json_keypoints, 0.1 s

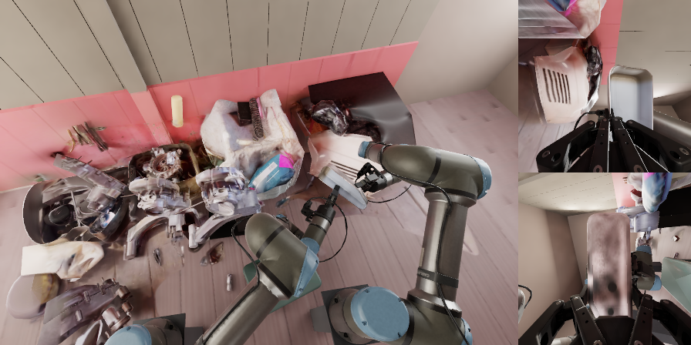R 430 -453 472, -29 93 23, -10 21 -97, 78. L 471 -413 436, 79 -61 0, 1 1 100, 3. Camera 15 -6 1387, 52 -7 -85, -14 -99 0
{"right": {"points": [464.7, -564.6, 445.3, 434.4, -463.2, 520.1, 424.8, -443.0, 424.6]}, "left": {"points": [375.4, -340.4, 436.1, 470.7, -413.2, 447.8, 470.6, -413.5, 424.8]}}

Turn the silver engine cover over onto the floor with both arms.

{"right": {"points": [464.7, -563.5, 442.9, 432.6, -458.1, 498.6, 426.8, -446.1, 442.2]}, "left": {"points": [375.3, -340.4, 436.1, 470.7, -413.3, 446.4, 470.6, -413.5, 426.2]}}
